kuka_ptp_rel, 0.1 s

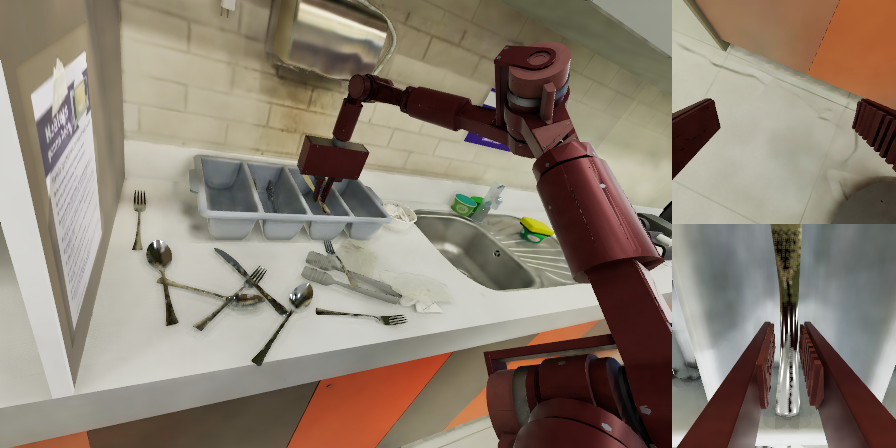R joints 54 56 -63 -45 137 78 18, 673 -656 93, 7 -4 -100, -42 -91 1, 16. L joints 74 89 -77 -82 10 45 -16, 483 391 -438, 53 -1 -85, -3 -100 0, 92. Base. Head -49 40. Camera 206 -33 491, 45 -73 -51, -70 -65 30

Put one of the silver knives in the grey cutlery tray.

R: PTP_REL {A1 -1.40, A2 -0.22, A3 0.00, A4 -0.24, A5 -0.09, A6 -0.93, A7 0.14}
R: GRIP(0.0)
